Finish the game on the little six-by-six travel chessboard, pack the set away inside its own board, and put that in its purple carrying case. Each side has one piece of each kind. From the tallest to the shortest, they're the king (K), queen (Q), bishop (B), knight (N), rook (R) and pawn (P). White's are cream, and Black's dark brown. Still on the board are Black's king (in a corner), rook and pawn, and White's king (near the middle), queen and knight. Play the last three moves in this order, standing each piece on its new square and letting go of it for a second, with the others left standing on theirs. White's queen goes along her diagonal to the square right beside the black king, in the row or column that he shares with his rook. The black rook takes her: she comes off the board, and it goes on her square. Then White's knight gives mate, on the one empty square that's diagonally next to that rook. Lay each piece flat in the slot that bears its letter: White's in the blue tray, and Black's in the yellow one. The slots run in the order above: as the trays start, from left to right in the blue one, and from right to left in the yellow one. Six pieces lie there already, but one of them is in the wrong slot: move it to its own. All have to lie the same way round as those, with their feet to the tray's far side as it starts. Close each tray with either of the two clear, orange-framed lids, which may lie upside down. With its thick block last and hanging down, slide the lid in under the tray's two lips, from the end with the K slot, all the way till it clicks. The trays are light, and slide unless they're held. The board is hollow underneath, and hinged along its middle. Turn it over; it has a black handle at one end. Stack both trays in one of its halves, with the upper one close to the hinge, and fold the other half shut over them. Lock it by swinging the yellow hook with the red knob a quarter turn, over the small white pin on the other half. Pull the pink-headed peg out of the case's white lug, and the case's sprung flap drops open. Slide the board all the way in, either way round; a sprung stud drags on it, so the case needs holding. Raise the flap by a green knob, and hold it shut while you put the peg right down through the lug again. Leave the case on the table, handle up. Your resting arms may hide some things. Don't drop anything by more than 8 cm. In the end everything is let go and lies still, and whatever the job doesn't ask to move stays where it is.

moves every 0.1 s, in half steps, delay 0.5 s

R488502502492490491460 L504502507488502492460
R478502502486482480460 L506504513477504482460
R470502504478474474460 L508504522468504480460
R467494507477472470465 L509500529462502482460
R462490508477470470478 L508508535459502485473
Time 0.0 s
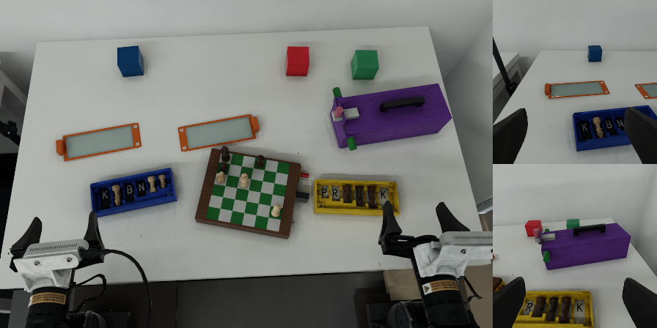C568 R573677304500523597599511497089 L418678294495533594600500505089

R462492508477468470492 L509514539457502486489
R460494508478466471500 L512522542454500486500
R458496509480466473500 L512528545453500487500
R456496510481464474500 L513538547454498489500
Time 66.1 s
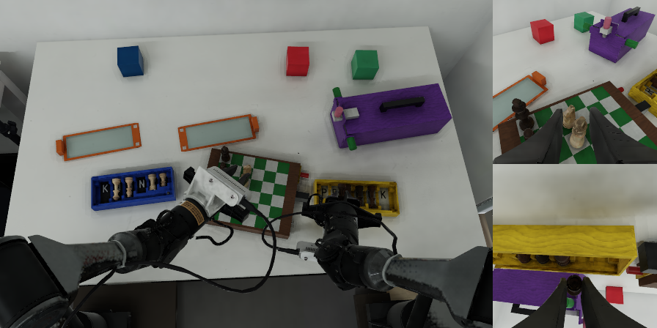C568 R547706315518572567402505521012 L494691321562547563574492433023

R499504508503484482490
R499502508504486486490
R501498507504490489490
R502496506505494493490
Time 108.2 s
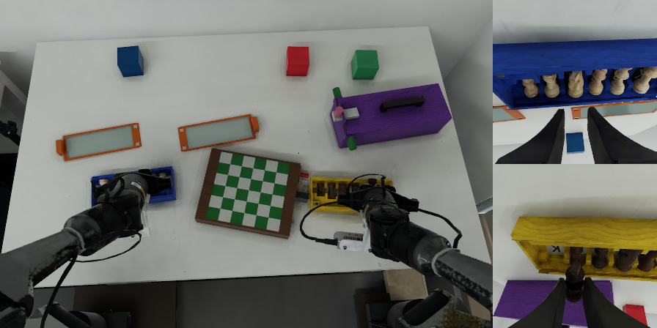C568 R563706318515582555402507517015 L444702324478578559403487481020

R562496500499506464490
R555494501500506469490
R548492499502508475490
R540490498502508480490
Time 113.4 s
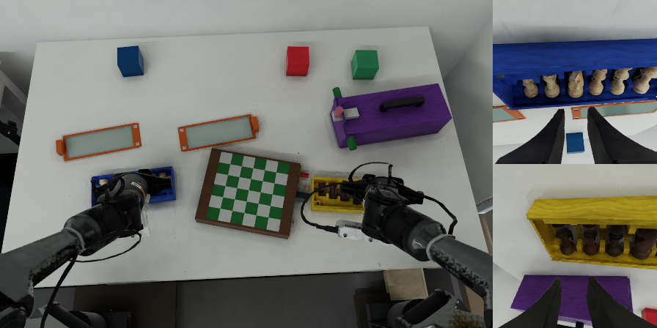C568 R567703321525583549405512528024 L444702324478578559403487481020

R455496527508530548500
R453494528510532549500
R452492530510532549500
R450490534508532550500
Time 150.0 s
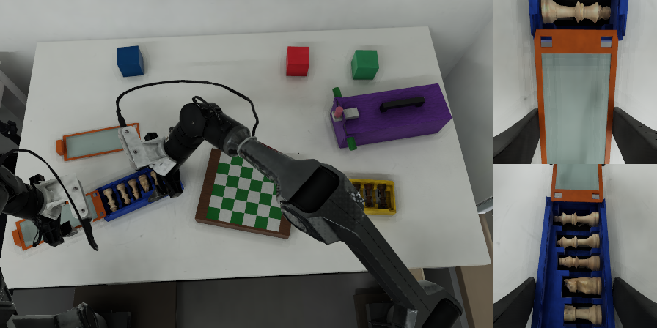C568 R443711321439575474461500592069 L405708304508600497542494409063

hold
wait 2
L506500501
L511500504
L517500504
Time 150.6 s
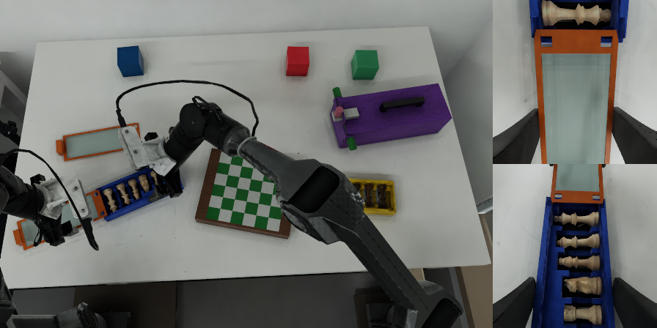C568 R443711321439575474461500592069 L405709305508600498542495409063

L518500506
L518498506
L518498506
L519498507
L519498507
L516498507
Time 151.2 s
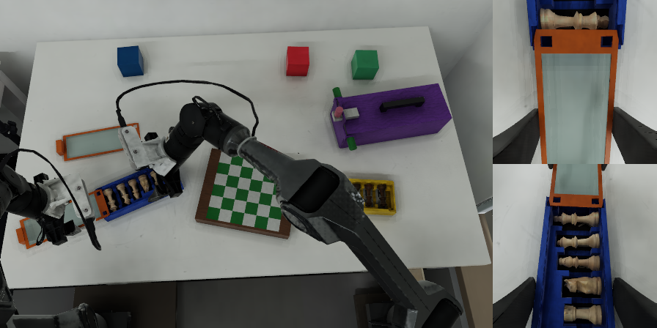C568 R443711321439575474461500592069 L407709305509600498540495409063

L516498507
L516496507
L519496507
L515496506
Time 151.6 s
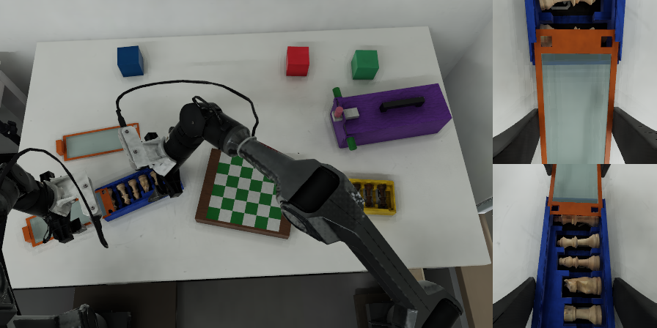C568 R443711321439575474461500592069 L410709306508600498540494409063

L508496504
L504496502
L503496503
L501496502
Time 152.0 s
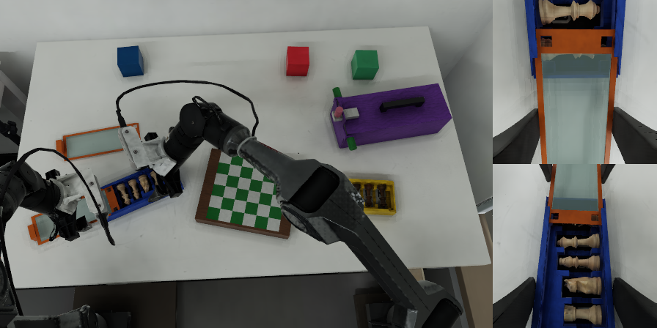C568 R443711321439575474461500592069 L412709307508600498541495409063

L501496502
L501496502
hold
hold
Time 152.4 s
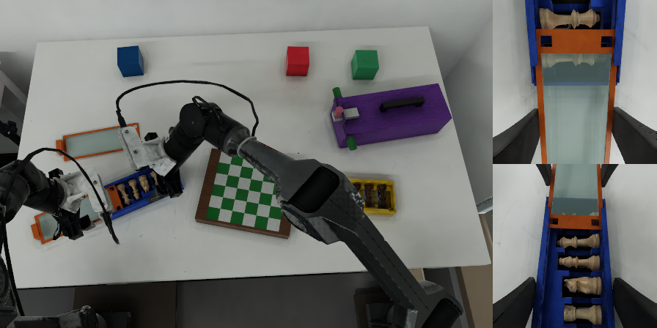C568 R443711320439575474461500592069 L413709308508600498541495409063

hold
hold
L500498500500502500514
L498498501500502500511
L498498501500502500509
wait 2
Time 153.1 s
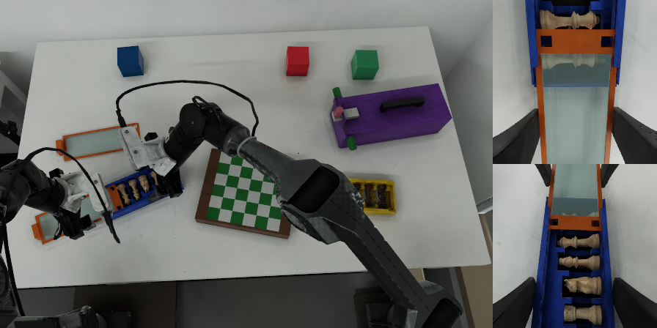C568 R443711320439575474461500592069 L414709308509600498542494409063

hold
L490484498503498500500
L482466494503496500500
L457468483502490499500
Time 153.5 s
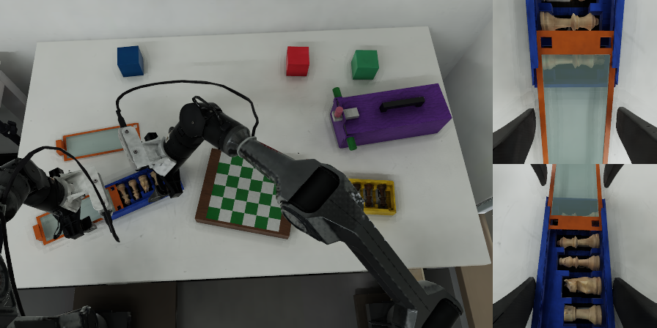C568 R443711320439575474461500592069 L414708308509600497541493409073

L434478474502484499500
L422490469502482499500
L419494468502482499460
L419496468503484497460
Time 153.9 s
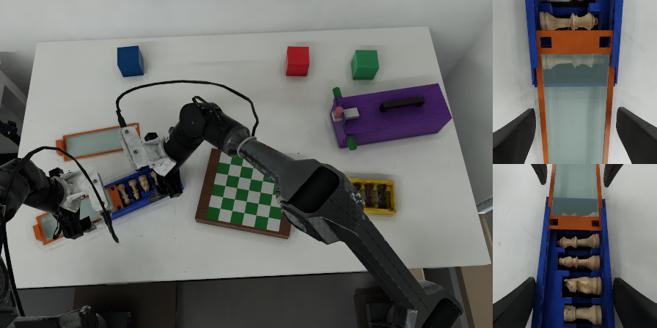C568 R443711320439575474461500592069 L414708308509600497541494409073

L422496469503484497460
L423500467502482496460
L423504467501480494472
L434506471501482494490
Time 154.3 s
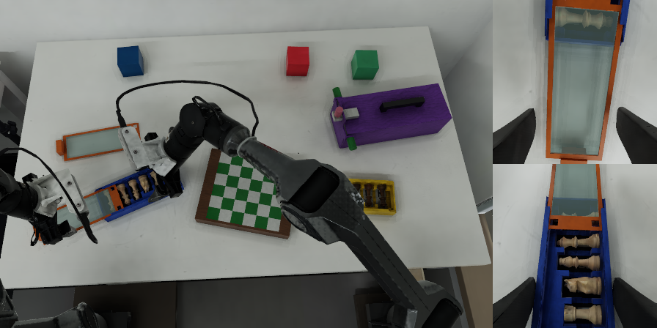C568 R443711320439575474461500592069 L405705304510599499548494413073

L461522481501488494500
L484540490501494494500
L501540502
L512536505
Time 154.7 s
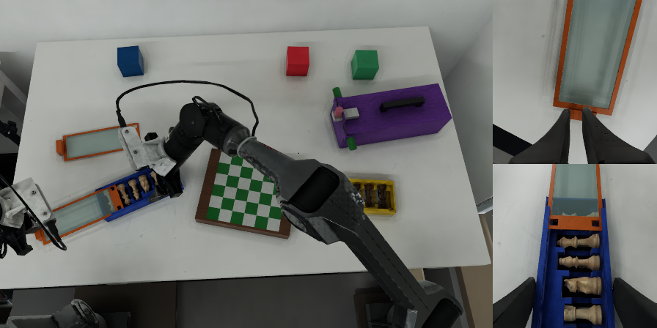C568 R443711320439575474461500592069 L389704298510599502557496418005

L522522508
L528512508
L533504512
L537498513
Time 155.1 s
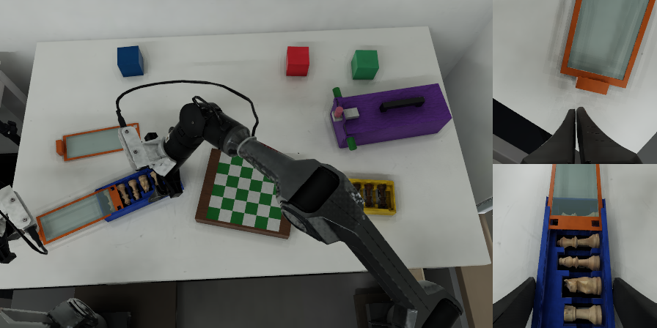C568 R443711320439575474461500592069 L382707295512599502561495421000

L544494515502494499500
L552496519502494499500
L565500519499496496500
L568502519501494494500
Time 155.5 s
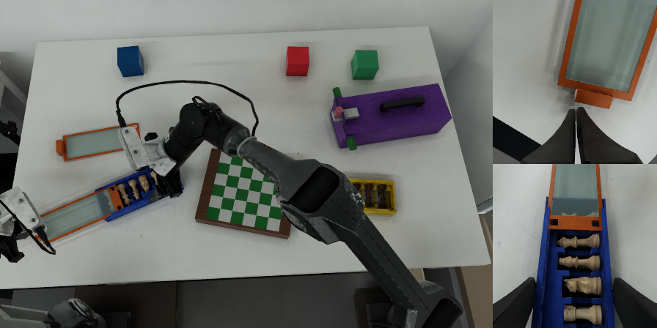C568 R443711320439575474461500592069 L385710296512599502561495421000

L566502520501494494500
L562502521500494497500
L560502523502494499500
L559502524502492499500
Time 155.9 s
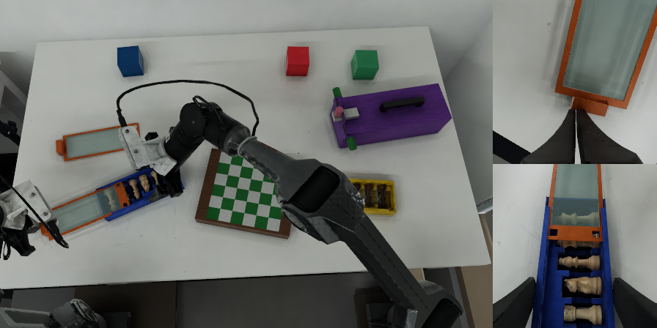C568 R443711321439575474461501592069 L389709299511599503561496421000

L556502524502492499500
L549500522503492500500
L537500516503494500500
L530500511503494500500
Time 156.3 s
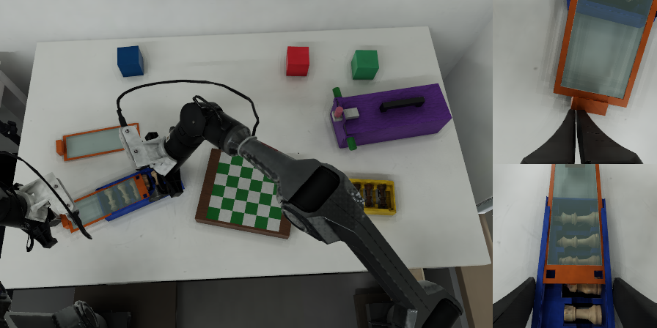C568 R443711321439575474461501592069 L399709303513599502560494420000

L525502511503494500500
L522502511503494500500
L515502508503494500500
L515502508502494499500
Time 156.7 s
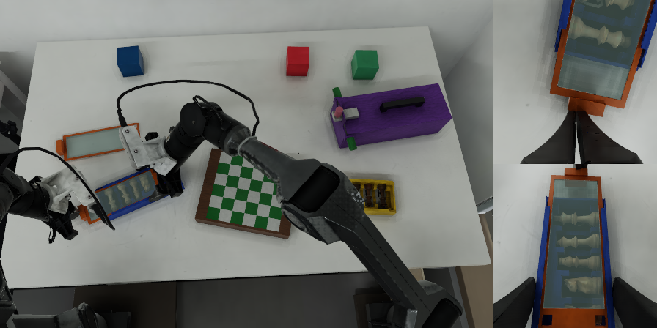C568 R443711321439575474461501592069 L409709307513599502561494421000

L516502507502494499500
L518502509
L519502510
L512502508
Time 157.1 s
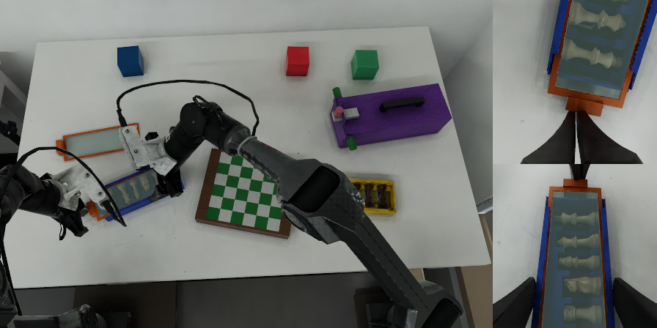C568 R443711321439575474461501592069 L413710308513599502561493421000

L506502508503494500500
L505502506
L505502506
L505502506
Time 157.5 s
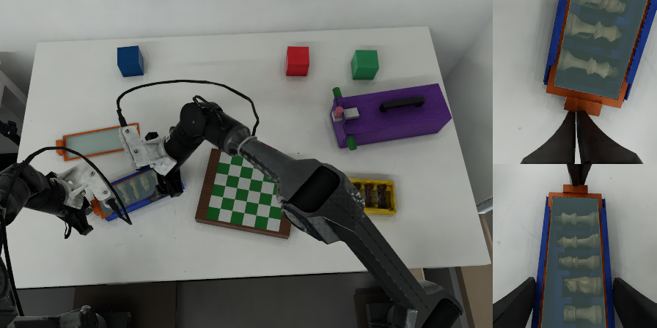C568 R443711321439575474461501592069 L415710309513599501561493421000

L505502506
L505502506
L504502505
L505500503
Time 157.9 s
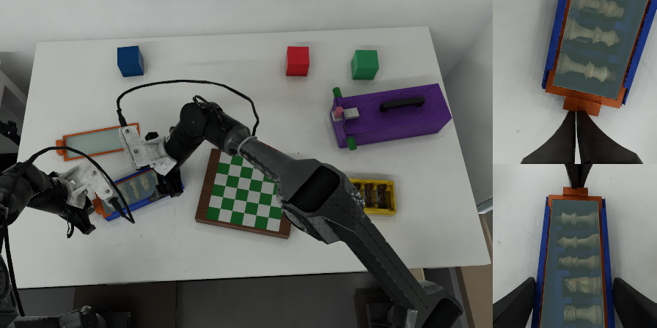C568 R443711321439575474461501592069 L415710309513599501561493421000

L504500502
L504500502
L504500502
hold
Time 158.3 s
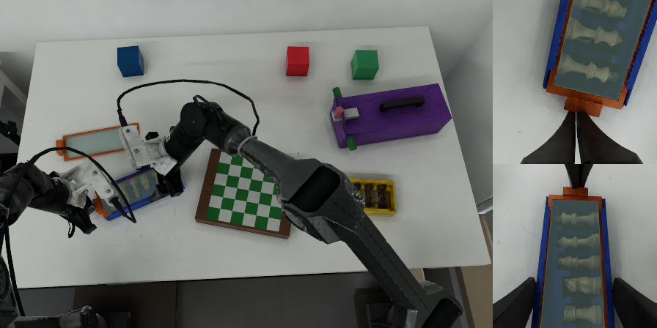C568 R443711321439575474461501592069 L415710309512599502562494422000

hold
R499500498500498500514 L486494493
R499500498500498500513 L470488486
R500500497500498500511 L473462486502496496500
R502490506 L476436486502492496500
R505484512 L499432493502482490500
R505486512 L516440497504470486500
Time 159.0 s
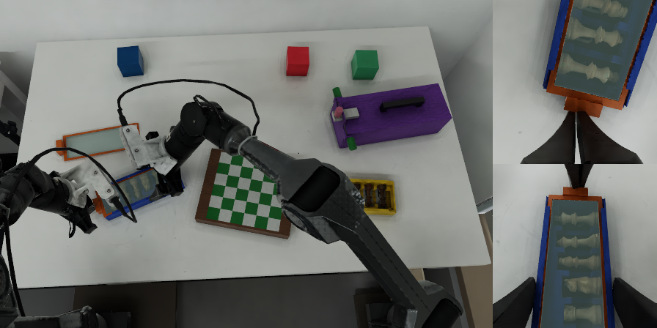C568 R443711321439575474462500592069 L415710309512599503562495422000

R506462511 L528452500503462482500
R508438509 L534456503503458479500
R529426504500508497500 L538456505502458477526
R551426499502512493500 L539456506502458475526
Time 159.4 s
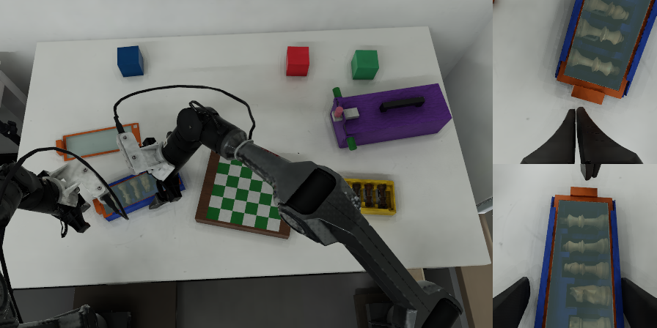C568 R442713318440575473459501591080 L414704309515599506566495425000

R576456497502518490500 L535462505501464476518
R588486500503520487500 L529466504499470477500
R591506503504524486500 L527470504499474480500
R565510506505516491500 L515476503500482487500
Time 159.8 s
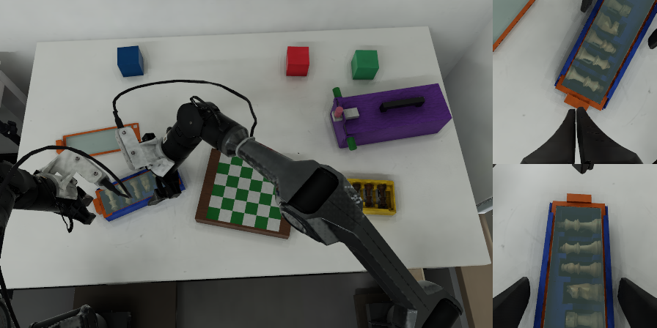C568 R442710320440575473460500592080 L418698309521597512577491437000

R566510505505516491460 L515476506498482486500
R575512503505516491460 L518472506499480483500
R589516501505520488462 L522468508499478480500
R568516506504514489481 L515474506498484486500
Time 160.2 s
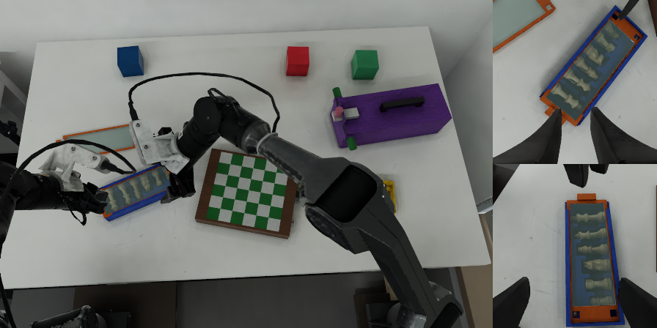C568 R454700318441578479468502595080 L425692310532593519588479457025

R569518505504514489493 L518474506498484486500
R578520503504516486500 L519472507499482483500
R594524500503520485500 L525468508498478478500
R572524502503516487500 L516472507499484483500
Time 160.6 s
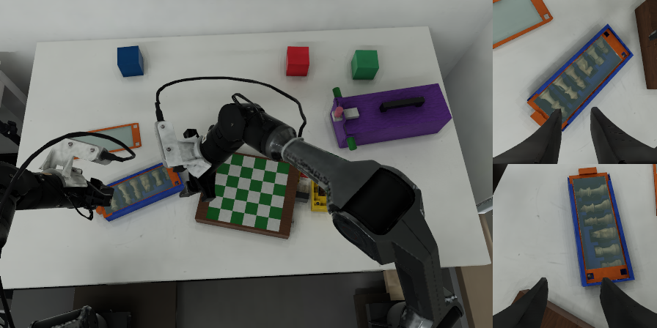C568 R465699317443581486477501597041 L429689311537590522590471467025

R572524502501516486500 L518472506497484484500
R579526502503518485500 L519470507497484481500
R594528500503520482500 L525466508495482478500
R574530501501516486500 L518472506496486483500
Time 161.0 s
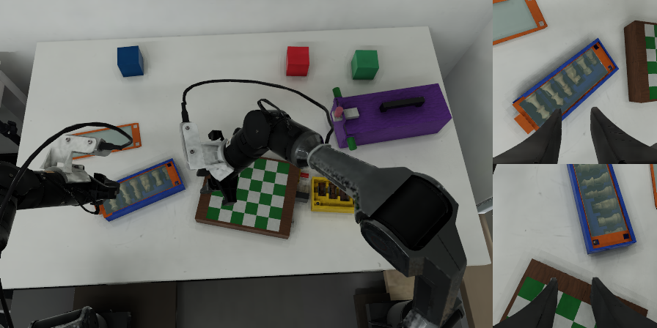C568 R477698317446584492485499599029 L433686312542587525590463477025

R574530501500516484500 L519472507496486483500
R584530501502518483500 L522470508496484480500
R597532500502520480500 L526464509495482475500
R577532501502516483500 L519470507497486481500
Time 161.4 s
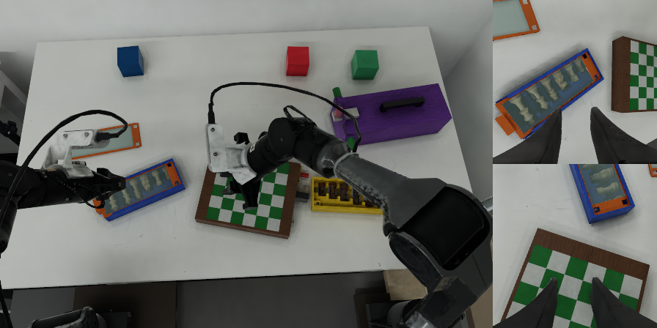C568 R488698317449586499494498600029 L437683312547584528588455486025

R577534501500514484500 L519470507495488481500
R584534501502516483500 L522468508493486480500
R598536499500518482500 L528464508492484475500
R575534500499514483500 L521470506495488481500
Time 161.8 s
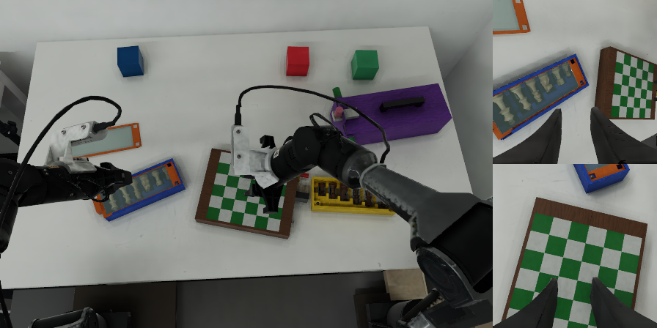C568 R500698316453588505504497600029 L441680313552580530584446496025

R568554501499512483500 L525466508492486478500
R567574502499512483500 L530460508490484472500
R558574501500510484500 L528462508491486474500
R541556502500504487500 L532458510487484469500
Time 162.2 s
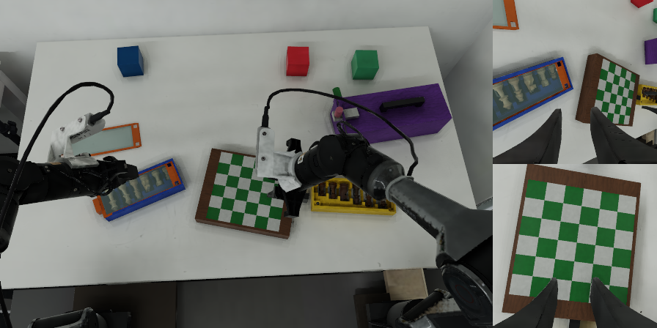C568 R512698316458590511513494599029 L444677314557575532578438505025

R523540502499500490500 L537454511485484466500
R517534502498498491500 L544450513478482461500
R516532500495498491500 L547450513475482458500
R514532498495498491500 L546452514473482458500
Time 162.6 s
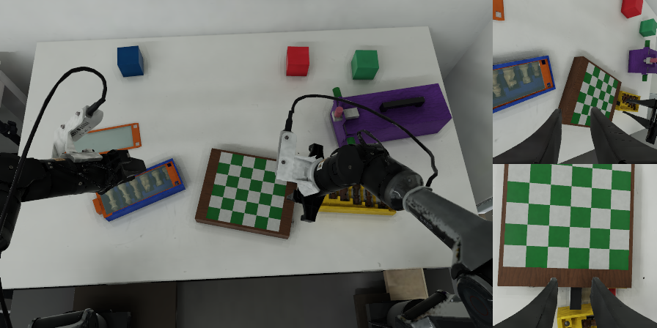C568 R521702315463592515522493597029 L449674315563570533570430516025

R514532498495498491500 L547452513473484458500
R513528500496498493500 L547450513471486459500
R512522498496498493500 L547450513470486457500
R507512499 L547448513468488459500
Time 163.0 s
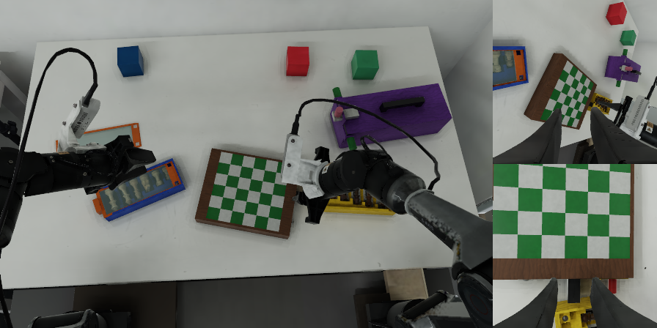C568 R524704316465592517524491597029 L455668316570562534555422529025

R504506499 L546448511468490459500
L532458507479494468500
L529460504481496471500
L528460505480498473500
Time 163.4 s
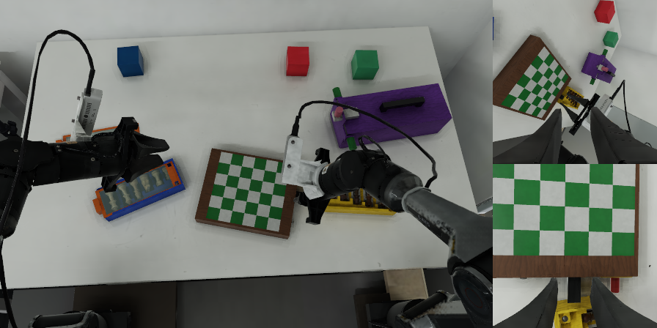C568 R525707316467593516523492597029 L463662318578553533535419546025

L529458504480498473500
L521464503486500477500
L517468502489500481500
L516468500489502481500
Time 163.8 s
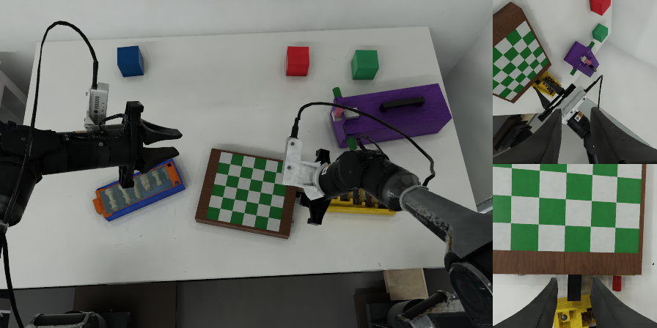C568 R526708315468594515522492597029 L470657320584544532518422560025

L517466502489502481500
L516466500489502481500
L516466500491502479500
L517464499491502479500
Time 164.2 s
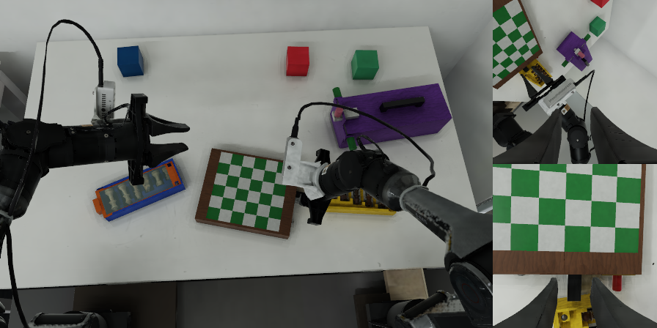C568 R526708315468594515522492597029 L474655321587540530509427568025

L513468500493502482500
L509470498497502487500
L503474497499504490500
L502476496501504492500
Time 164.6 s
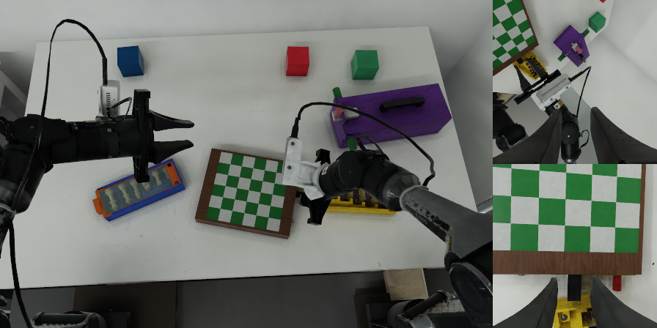C568 R526708315468594515522492597029 L476653322588537529504432573025

L502476496502504490500
L502476496502504490500
L500480497501504492500
L500486500
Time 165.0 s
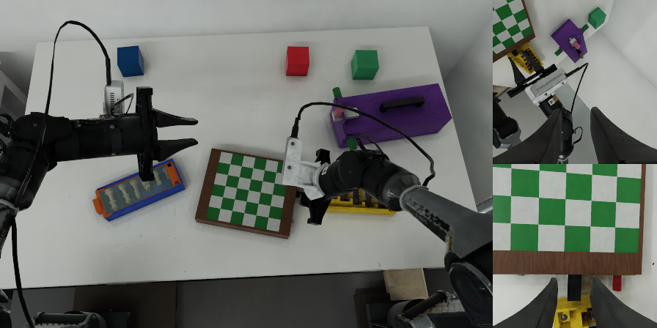C568 R526708315468594515522492597029 L477652322589534529501435576025

L498492501
hold
hold
hold
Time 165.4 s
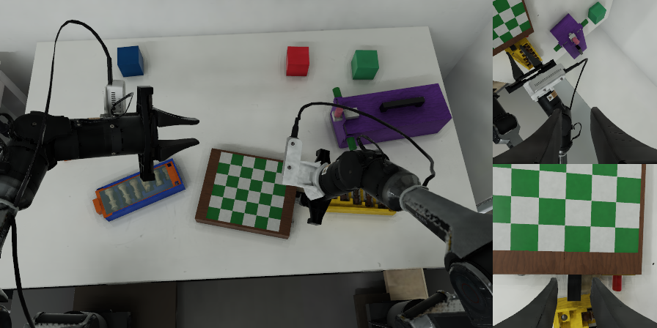C568 R526708315468594515522492597029 L478650321591532527500435576025

hold
R503512500496500498500
R506522501495500497500
R507528502492500496500
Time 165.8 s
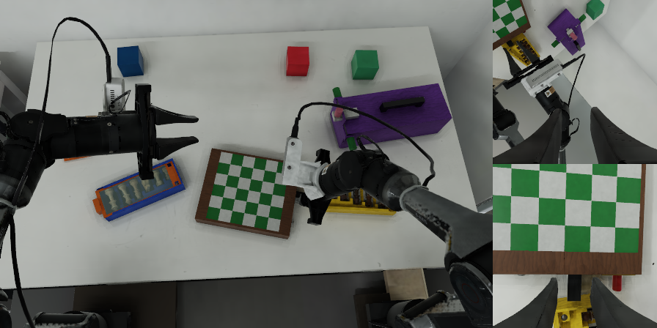C568 R526708315468594515522492597029 L478649321591530527500435576025

R504524502493500495500
R503520503495500497500
R498518501
R500518500496500498500
R500516500496500498500
R500514503
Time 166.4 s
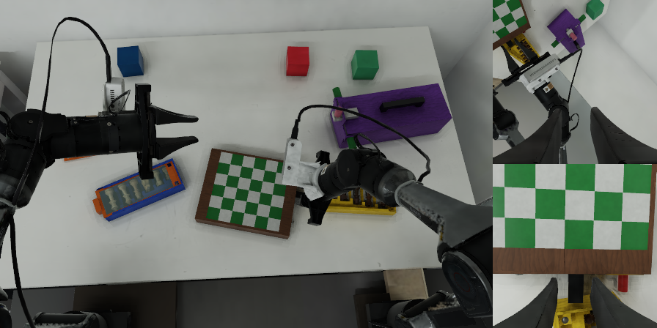C568 R527712315470595511523496597029 L478649321591530527500434576025

R498508501
R498504501
hold
hold
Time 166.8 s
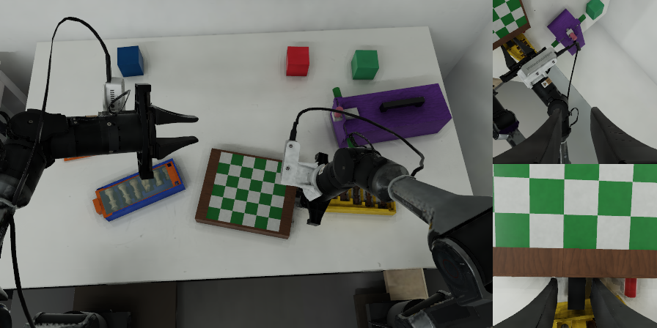C568 R527715315472596508523498597029 L478649321591530527500434576025

R498500501500500500472
R498500501500500500472
R498500501500500500486
R498500501500500500487
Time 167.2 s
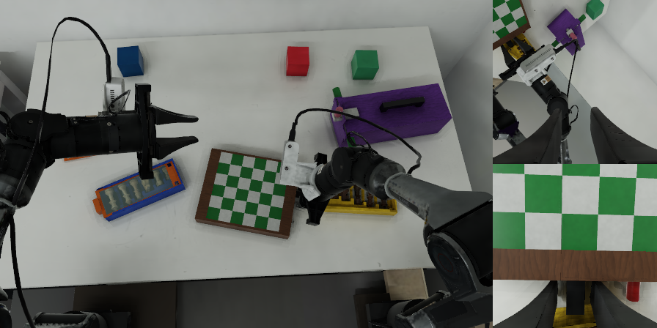C568 R527716315473596507523499597029 L478649321591530527500434576025

R500500500500500500487
R500500500500500500487
R500490500
R500482500
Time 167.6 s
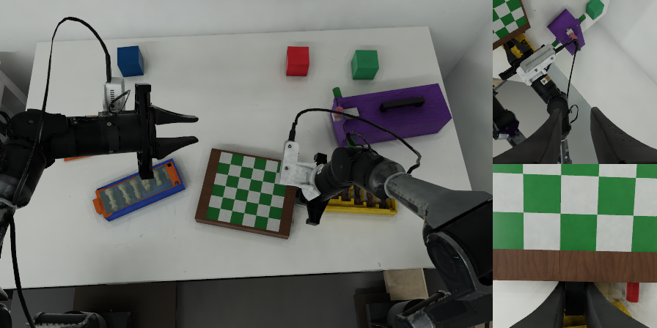C568 R527717315473596507523499597014 L478649321591530527500434576025

R500466500
R500452500
R497442500499508506490
R493438501499516508490
R488442502496530514490
R485446504494538518490
R483448504492544522490
R480448504492546525490
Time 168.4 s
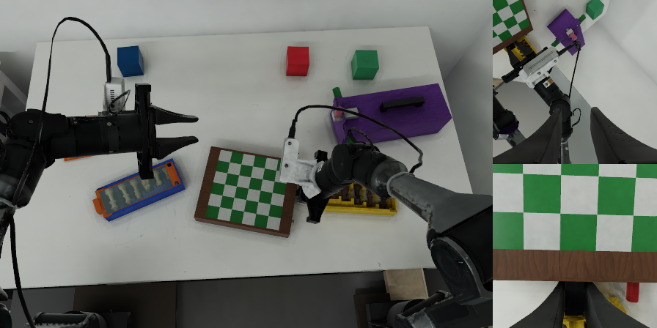C568 R527713315473596507523500597014 L478649321591530527500434576025

R478448505491546526490
R478448505491546526490
R478448502489546527490
R478446502487546529490
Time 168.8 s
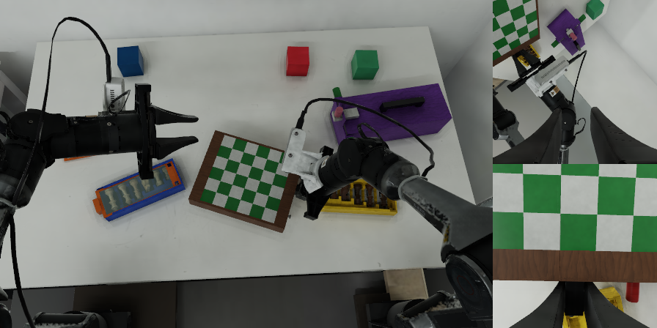C568 R526706315469595508537504593014 L478649321591530527500434576025

R478448502487544529490
R478450502486544530490
R478450502484544531490
R478448502483544530490
